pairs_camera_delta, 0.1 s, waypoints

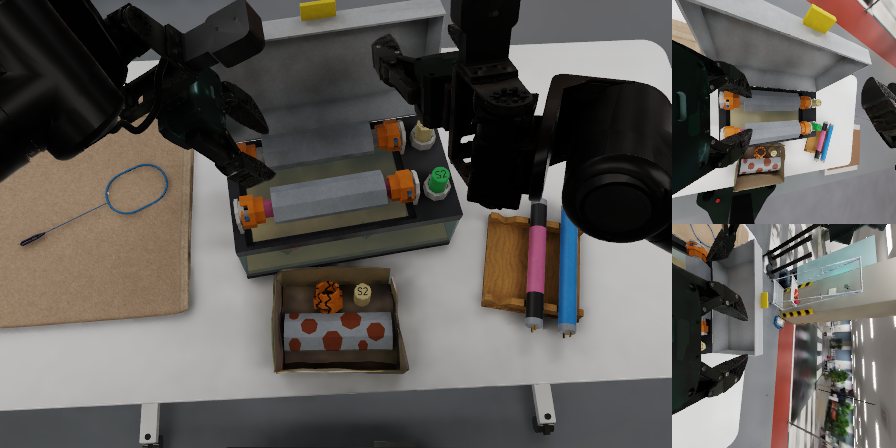R 96 -218 661, -15 -63 76, 99 -15 7, 66. L -87 -90 739, 50 29 81, 18 89 -42, 63. Camera 824, -1 -41 -91

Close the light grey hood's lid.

R: position x=-26 y=-3 z=+3 rotation rx=+0.0 ry=+0.0 rz=-0.4 grip=+1 | L: position x=-40 y=+27 z=-21 rotation rx=+0.2 ry=-0.7 rz=+0.0 grip=+2
